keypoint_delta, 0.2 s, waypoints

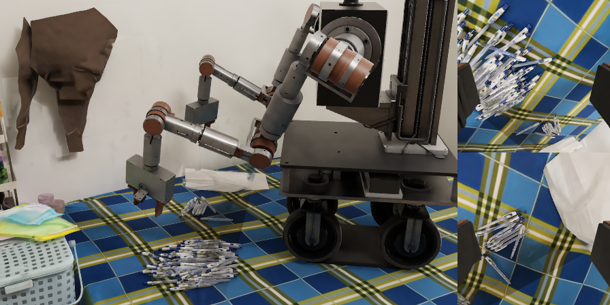R -118 680 2065, -12 98 13, 65 -2 76, 72. L -240 699 1455, -14 96 25, -84 -25 49, 72. Camera 952, 0 34 94, 100 0 0

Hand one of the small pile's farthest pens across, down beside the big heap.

R483536465495501516532505471 L497529549499497506510495527
